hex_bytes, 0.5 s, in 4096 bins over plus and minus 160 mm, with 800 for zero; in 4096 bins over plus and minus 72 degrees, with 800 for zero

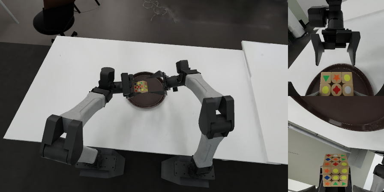R 43 637 394, -92 40 3, 14 38 -91, 74. L -17 670 397, 92 30 26, 14 38 -91, 52. Camera 820, 2 89 46, 100 -2 0

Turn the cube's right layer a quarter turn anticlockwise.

80F7FE8AA7FF7FD80100080D7F0805803804807D5F
